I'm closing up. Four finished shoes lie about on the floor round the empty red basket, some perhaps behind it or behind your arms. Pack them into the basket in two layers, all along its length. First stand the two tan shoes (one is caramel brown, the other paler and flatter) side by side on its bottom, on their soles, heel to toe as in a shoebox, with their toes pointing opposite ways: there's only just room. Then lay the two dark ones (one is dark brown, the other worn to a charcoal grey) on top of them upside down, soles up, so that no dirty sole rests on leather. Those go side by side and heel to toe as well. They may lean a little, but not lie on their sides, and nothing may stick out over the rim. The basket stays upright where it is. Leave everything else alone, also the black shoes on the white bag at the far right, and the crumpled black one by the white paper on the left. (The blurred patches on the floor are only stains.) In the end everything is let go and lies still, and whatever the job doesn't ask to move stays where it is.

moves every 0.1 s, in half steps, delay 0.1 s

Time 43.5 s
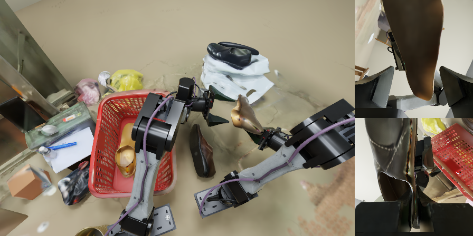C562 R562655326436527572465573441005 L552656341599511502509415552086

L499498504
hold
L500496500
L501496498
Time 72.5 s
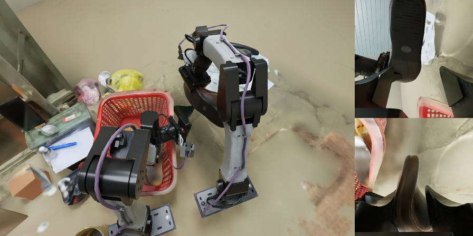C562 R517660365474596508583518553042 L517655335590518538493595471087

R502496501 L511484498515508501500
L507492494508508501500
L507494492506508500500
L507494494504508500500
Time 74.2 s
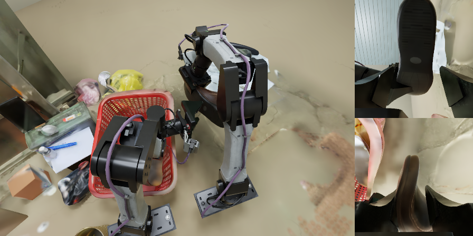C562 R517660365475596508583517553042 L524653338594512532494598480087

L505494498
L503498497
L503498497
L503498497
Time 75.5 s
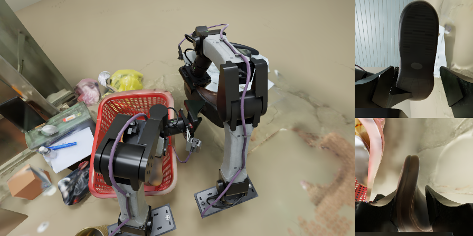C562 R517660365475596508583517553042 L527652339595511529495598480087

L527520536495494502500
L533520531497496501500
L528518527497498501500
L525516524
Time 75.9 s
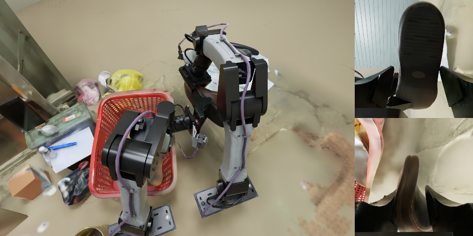C562 R518660365475597509583516554042 L533652342595511528495598479087

L509512521501496503500
L502506518502494501500
L496510518501494503460
L496514518501494503460
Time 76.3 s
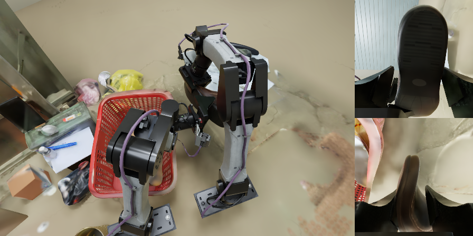C562 R518659365475597509583516553042 L535653343596511527495597478082

L496502518506492502460
L497498520508492501460
L497500520508492501460
L498502518506494500460
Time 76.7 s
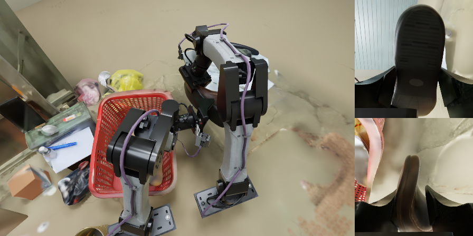C562 R517659365475597509583516553042 L535653343596512526495597477074

L498502518506494500490
L498502518506494500490
L498502518506494500490
L498502518506492500490
L497502520508492501490
L496502516506494500490
R498502495 L497500514506494502490
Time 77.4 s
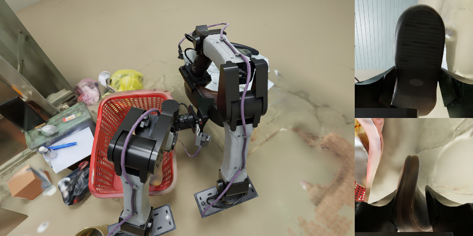C562 R518659366476596510583516554042 L535654343596511527495597478074

R499502491 L497500509504496501490
R497502490 L497500508
R497502490 L497500508
R497502490495502502535 L497500508
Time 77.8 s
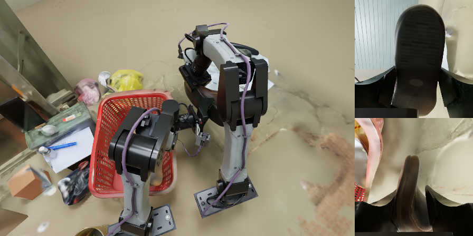C562 R518659367475596510583515554042 L535654344596511527495598479074

R498502489495502502535 L495500507
R500502489495502502531 L496498505
R509506503 L501488498
R511510506505496493500 L502480494505506498490
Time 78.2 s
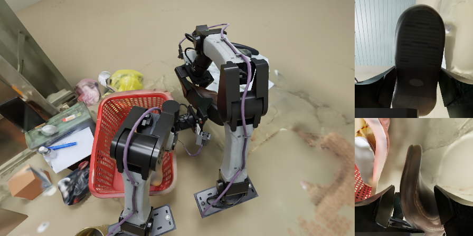C562 R516658364472596508584520551076 L534656345594513531494597476074

R511508506505496493500 L504482495505506498490
R510508508505496493500 L504482495507504498490
R516492502500496494500 L504480495507504498490
R523476496496498494500 L504480495507504498490
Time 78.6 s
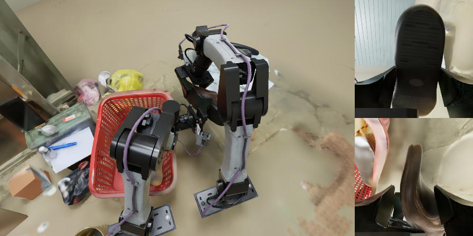C562 R516659364472596507584520551076 L534657345594514531494597476074

R531450497494500493500 L501480496507504498490
R535426498491502495500 L503480497507504498490
R524408515497498503500 L503482497505502498490
R512404530502494511500 L503484497505502498490
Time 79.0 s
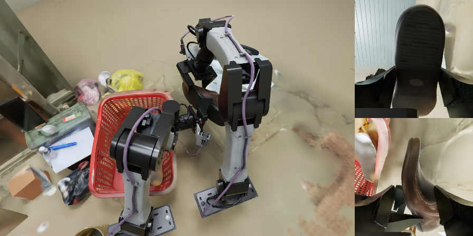C562 R518650365473596507584520550076 L535656345594513530494597477074

R526412527516494521500 L500490500503500499490
R546424515524494528500 L497500503498498499490
R583436482531502531506 L459488502487482500490
R608424467547506534506 L422476497478466501490
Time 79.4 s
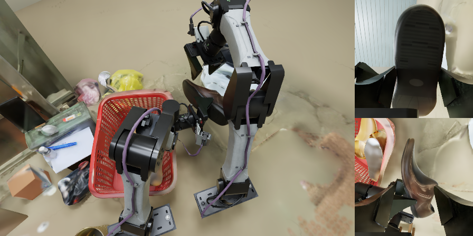C562 R524635368465592516583523550077 L535655345594513530494597477074

R605422464559508530509 L388468484464448500490
R592428481568508525506 L366476481451436499490
R562460495553502513500 L365510478436430495490
R542488501537498505500 L368542477424428491490
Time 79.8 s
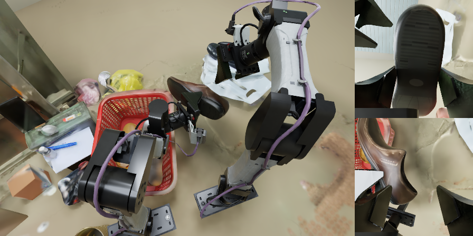C562 R543625354456582537586526544086 L521640342587512547502596472074

R519500518523494500500 L371574474416428486490
R511502528517492500500 L372590472410428484490
R509494533517494500500 L375580475416426480490
R509492533517494500500 L377564480421426477490
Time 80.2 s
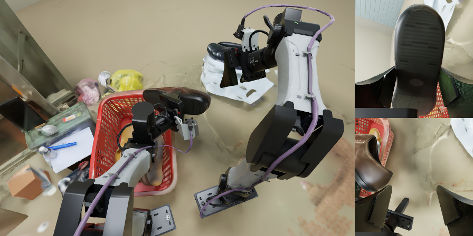C562 R546625351455579542585525545086 L504638340571521567521585451074

R509494533515496499500 L380562477426426475490
R507494532515496499500 L383560476429424474490
R507496528513496499500 L386558475431424474490
R505498521509498499500 L389554472433424473490
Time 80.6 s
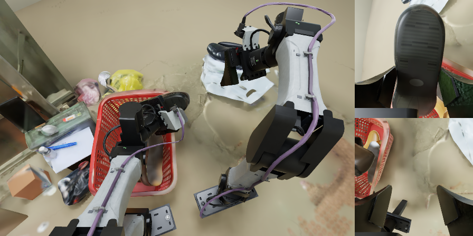C562 R546624353454577544585523548086 L488642337550536579547565440074

R505500515 L390562468433422473490
R503502510 L392572462431420474490
R500504504 L394578457431418474490
L396582453431418474490
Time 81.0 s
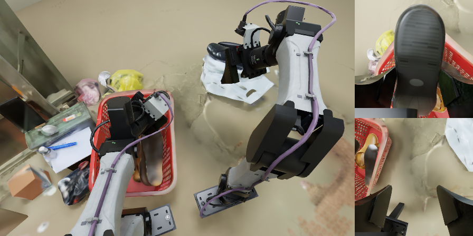C562 R546624355454576547585521549086 L473645334528551581573543447074

L396584451432416477490
L397582445432414477490
L397574443437412479490
L395570442440410482490
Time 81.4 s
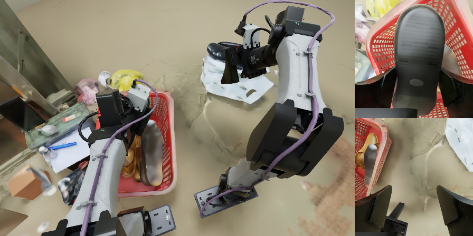C562 R547624355454576546585521549086 L459650331508567573592524468074

L399566461452414486490
L403566479461422490490
L432604477466440494490
L457644465470456495490
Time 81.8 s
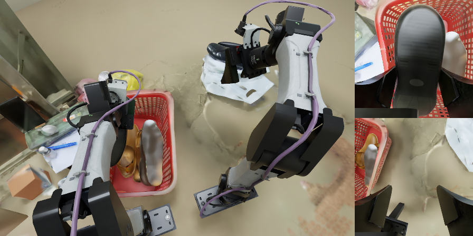C562 R547624355454576547585521549086 L445654332489577563599516499074

L482662457474470497490
L493664450475478497490
L500646455477482498490
L503626463481486499490
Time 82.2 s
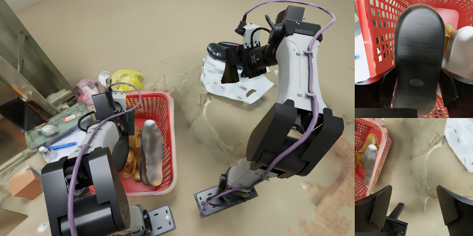C562 R547624356454575547585521549086 L443672329485582556599514506074

L502606465478486501490
L504594459475488499490
L505576457475488499490
L503562452477488500490
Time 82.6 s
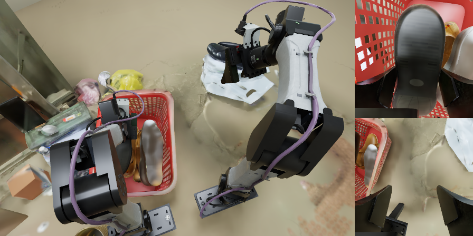C562 R547624356454575547585521549086 L443682330485582555599513507074

L501554451477488500490
L502554449477488500490
L503554446475488499490
L503556446475488499490
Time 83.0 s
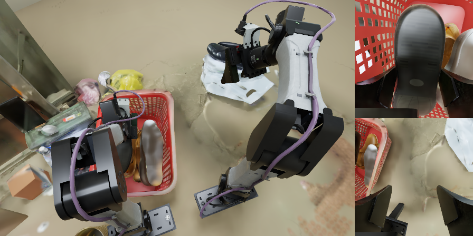C562 R547624356454575547585521549086 L443682331484582555599514508074

L502550448475490497490
L503536456482492498490
L501518473487496500490
L502508484492498499490
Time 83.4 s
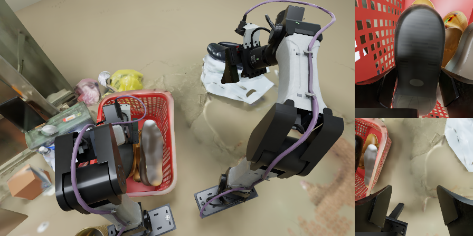C562 R547624356454575547585521549086 L443688326482586548598514511074

L502504490
L503504492
L503502497
hold
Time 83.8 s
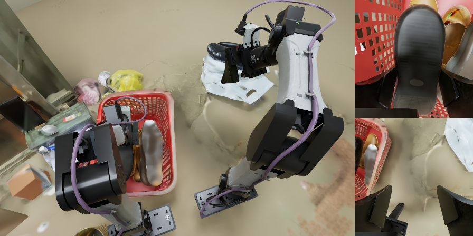C562 R547624356454575547585521549086 L443689324482587545598514511074

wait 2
L500498504
L500498504
L500498504
L500498504
L500498504
L500498504
L500498504
L499498504
L499498504
L501508509504500500490
L502520511506500500490
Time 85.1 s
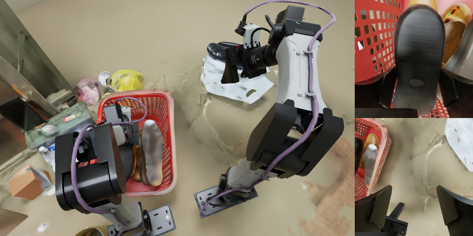C562 R547624355454576547585521549086 L443689323482588544598514511074

L502532511506500500490
L503536510506502502490
L500534504
L501530498
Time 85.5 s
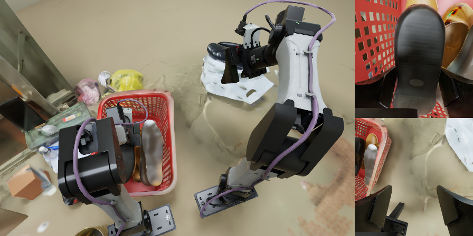C562 R547624355454576547585521549086 L444694324483588544598514510074

L498526495504498501490
L498522495
L498514495
L498512495
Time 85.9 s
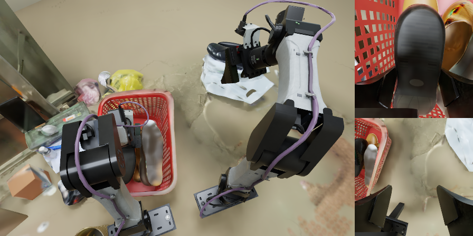C562 R547624355454576547585521549086 L444697324483588544598514510074

L498510495
L498508495
L498508495
L498508495
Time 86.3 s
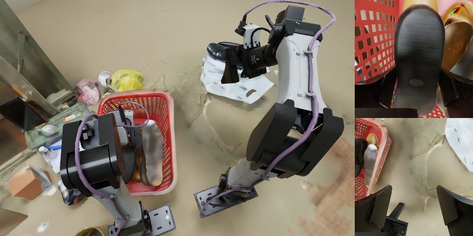C562 R547624355454576547585521549086 L444697324483588544598514510074

L498508495
L500506496
L500506496
L502506494
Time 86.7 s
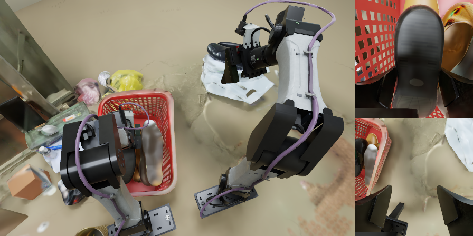C562 R547624355454576547585521549086 L444698324482587546598515510074

L502506494
L504504495
L502504494
L502500494497500497514
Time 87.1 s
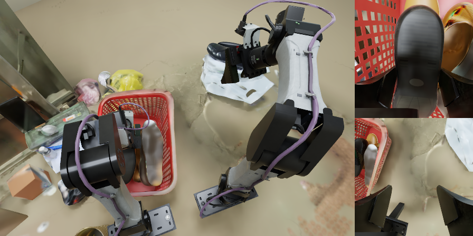C562 R547624355454576547585521549086 L444698324481587546598515510074

L502496494497500497505
L504496495497500497512
L504494495
L501494496
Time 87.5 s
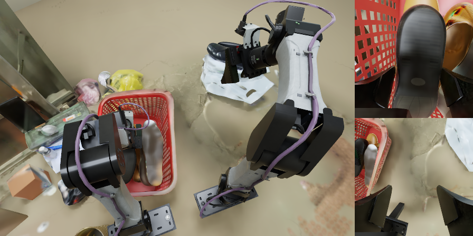C562 R547624355454576547585521549086 L444698324482587546598515511083

L501494496
L502494494
L501494496
L508482490494502498500
L512466485490502498500
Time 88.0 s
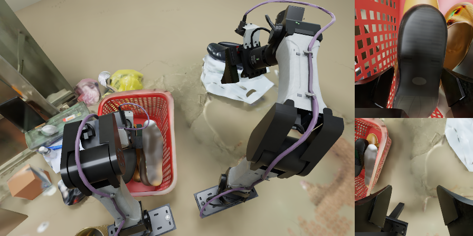C562 R547624355454576547585521549086 L444698324482587546598515511085

L515444495494504500500
L514422509
L517406511500502500500
L522398499
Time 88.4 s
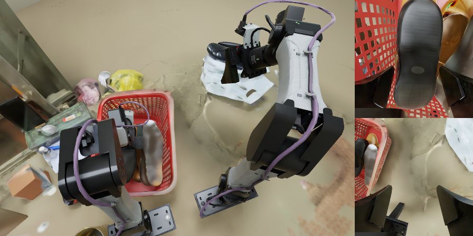C562 R547624355454576547585521549086 L446692322483589543599514510085

L524382487
L524370481
L524360487
L521356489497498501500
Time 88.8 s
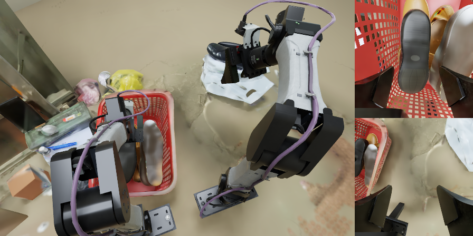C562 R547624355454576547585521549086 L449675323484588545599513509085

L514378490499498504500
L505400491499496504500
L500440487495496502500
L500466487495496502500
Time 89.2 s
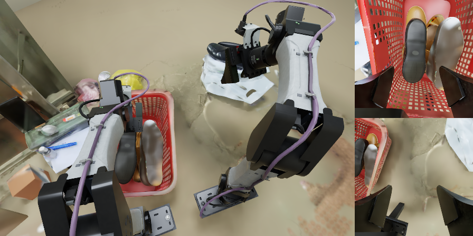C562 R547624355454576547585521549086 L451658325484587547599513510085

L500478487
L498480493
L498478499
L497476501
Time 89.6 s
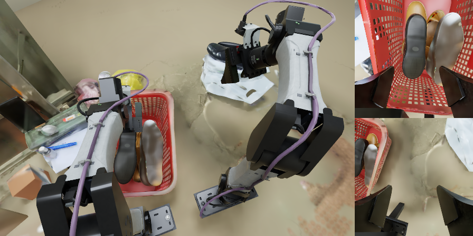C562 R547624355454576547585521549086 L451657323484589544599513510085

L499478504505500504500
L499480504
L499486504
L499494502
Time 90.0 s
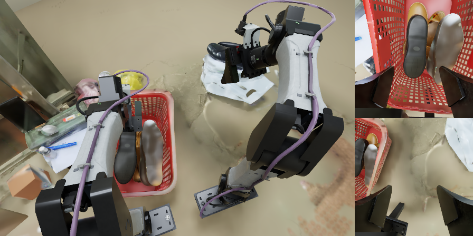C562 R547624355454576547585521549086 L451655323483588545598514511085

hold
hold
hold
hold
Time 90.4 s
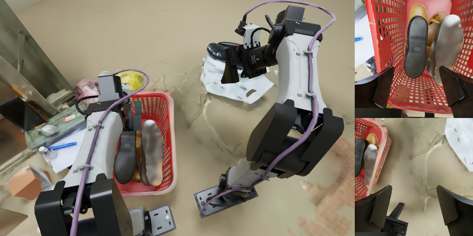C562 R547624355454576547585521549086 L451654323482587545598514511085

hold
hold
hold
hold
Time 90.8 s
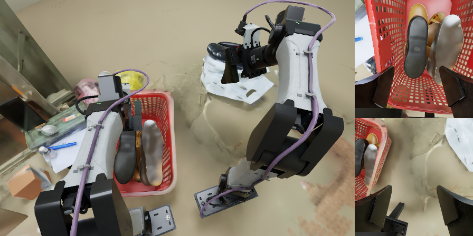C562 R547624355454576547585521549086 L451654323482587545598514511085

hold
hold
hold
hold
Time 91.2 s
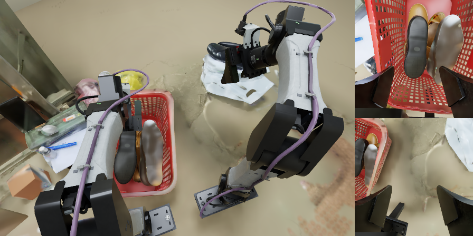C562 R547624355454576547585521549086 L451654323482587545598514511085

done
